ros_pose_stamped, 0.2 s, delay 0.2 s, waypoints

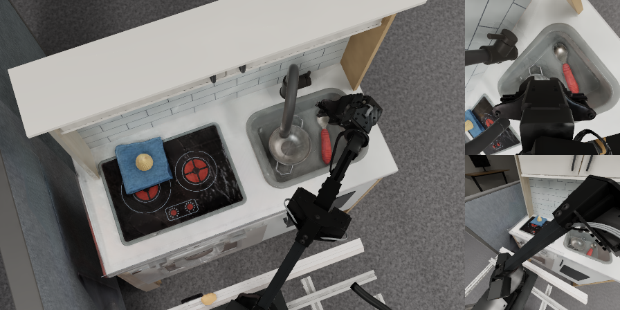R 350 -288 123, 32 27 -91, -60 -69 -41, 23. Camera 2 39 1325, 26 -9 -96, -31 -95 0
pose: {position: {x: 0.3498, y: -0.2884, z: 0.1230}, orientation: {x: -0.913, y: 0.350, z: -0.102, w: 0.186}}
gripper: {position: 0.0231}

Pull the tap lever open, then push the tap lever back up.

pose: {position: {x: 0.3728, y: -0.2973, z: 0.1556}, orientation: {x: -0.844, y: 0.472, z: -0.150, w: 0.207}}
gripper: {position: 0.0277}
